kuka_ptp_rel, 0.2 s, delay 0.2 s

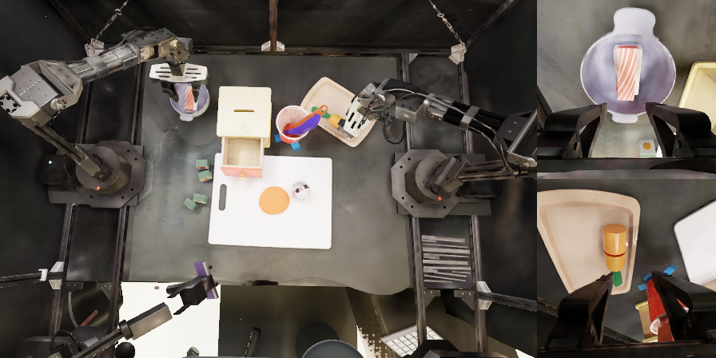R joints -37 -13 41 7 52 170, 156 -219 99, 3 19 -98, -87 49 7, 47. L joints 49 6 22 -7 71 -39, 221 246 81, -21 1 -98, 1 -100 -1, 45. Camera -201 -18 1019, 20 1 -98, 3 -100 -1

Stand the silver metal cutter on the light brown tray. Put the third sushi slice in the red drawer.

R: PTP_REL {A1 5.57, A2 -0.93, A3 -0.84, A4 -0.55, A5 3.09, A6 -0.53}
R: GRIP(36.4)
L: PTP_REL {A1 -4.40, A2 -4.07, A3 4.74, A4 -0.14, A5 -3.22, A6 -4.31}
L: GRIP(53.9)
